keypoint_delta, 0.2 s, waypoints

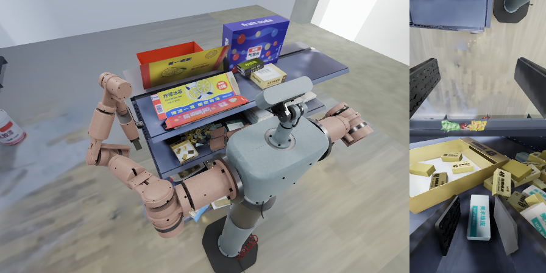R -28 985 768, -86 51 6, 6 -1 100, 37. L -325 698 564, 2 100 -1, 50 -2 -87, 82. Camera 1003, 0 76 65, 100 0 0

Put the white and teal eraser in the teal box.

R498500501501500509500500490 L500500500498500504502500496
